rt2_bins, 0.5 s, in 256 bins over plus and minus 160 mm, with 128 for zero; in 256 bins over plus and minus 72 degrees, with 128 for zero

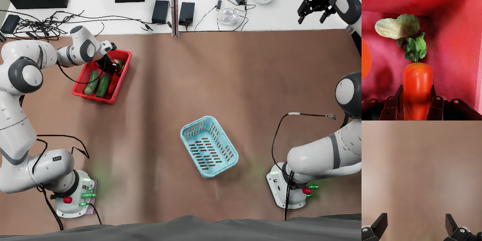R 569 -569 465, -4 -2 -100, 3 -100 2, 88. L 634 367 34, -9 -33 -94, -26 -90 34, 41. Camera -185 16 1182, 40 -2 -92, -4 -100 1

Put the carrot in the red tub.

0 128 128 128 128 128 128 0 128 128 131 128 128 128 101
